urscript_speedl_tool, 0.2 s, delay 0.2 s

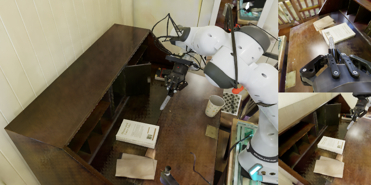R 166 754 822, -39 63 -67, -80 12 58, 19. Camera 901, 0 67 74, 100 0 0

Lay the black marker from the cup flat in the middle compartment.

speedl(in_tool([0.023, 0.057, 0.074, -0.40, 0.29, 0.49]), a=5)
rq_move(255)
